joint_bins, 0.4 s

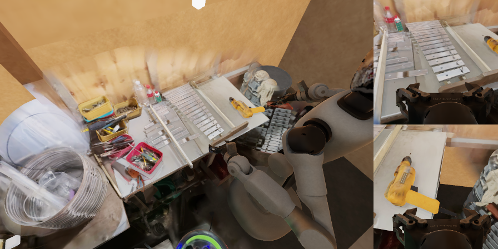R joints -83 27 18 139 90 -40 51, 375 -233 142, 61 11 -79, 15 -99 -3, 102. L joints 129 -72 -74 -135 -27 32 31, 295 344 156, 77 -21 -60, -25 -97 2, 102. Camera -75 755 1079, 51 -28 -81, -49 -87 -1

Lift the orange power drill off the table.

231 165 46 103 199 127 214 255 128 128 128 128 128 128 128 255
